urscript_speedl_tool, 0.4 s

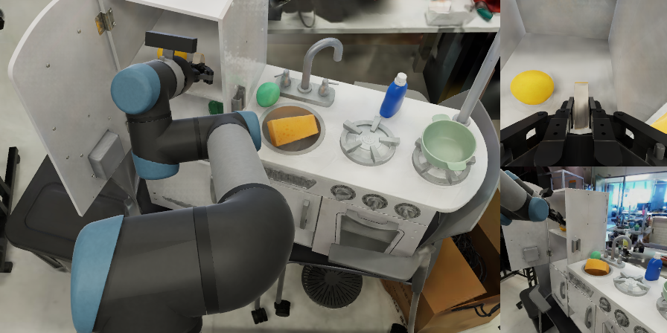R -115 830 827, 25 60 76, 96 -5 -28, 15. Camera 1138, 0 82 57, 100 0 0

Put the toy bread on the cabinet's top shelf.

speedl(in_tool([-0.001, 0.002, -0.002, 0.02, -0.01, -0.01]), a=5)
rq_move(255)
